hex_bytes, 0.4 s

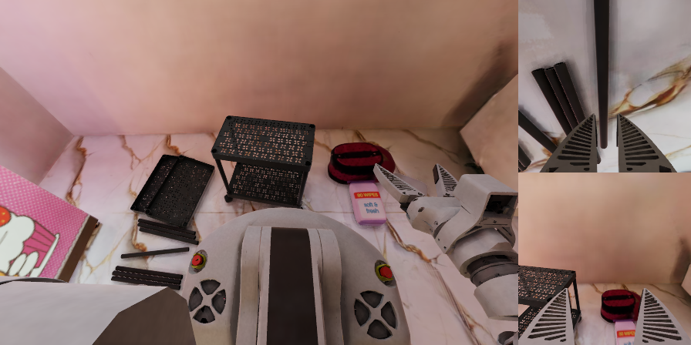R 315 412 279, 7 35 93, 100 -2 -7, 119. L -481 895 49, -37 92 11, -29 0 -96, 35. Base. Head 5 55. Camera 950, -5 82 57, 100 6 0

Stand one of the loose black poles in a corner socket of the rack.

80080080080080080002E7F77E18F680A7D87F1B2E800800800800800
